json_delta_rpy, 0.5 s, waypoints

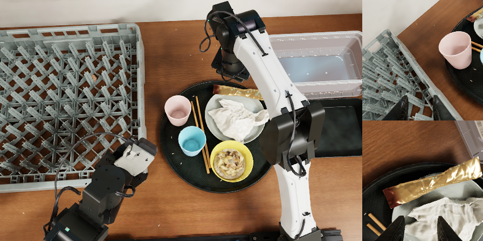R 454 -140 134, 12 -18 -98, -51 -86 9, 29. L 244 130 209, 87 -26 -41, -45 -77 -45, 23. Camera 28 28 885, 37 -1 -93, -5 -100 0

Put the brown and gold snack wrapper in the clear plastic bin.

{"right": {"position": {"x": 1.1, "y": 11.0, "z": 6.0}, "rotation": {"roll": 9.6, "pitch": -1.0, "yaw": -34.0}, "grip": 0.41}, "left": {"position": {"x": 0.0, "y": -0.2, "z": 0.0}, "grip": 0.24}}
